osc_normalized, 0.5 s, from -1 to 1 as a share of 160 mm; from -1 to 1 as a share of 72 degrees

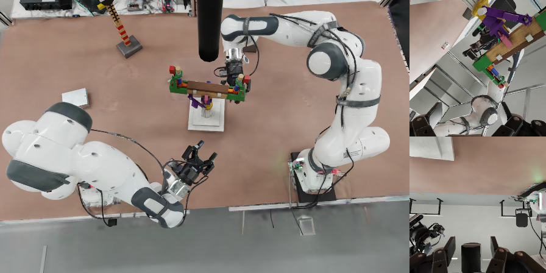R 279 -165 207, -96 -4 -27, 5 -100 -5, 54. L 51 -20 262, 74 -67 11, 42 58 70, 84. Camera -177 11 1164, 29 -1 -96, -6 -100 0

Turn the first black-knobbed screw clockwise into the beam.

[-0.002, -0.009, -0.002, 0.003, 0.022, -0.415, -0.30, 0.000, 0.000, 0.000, 0.000, 0.000, 0.000, -1.00]
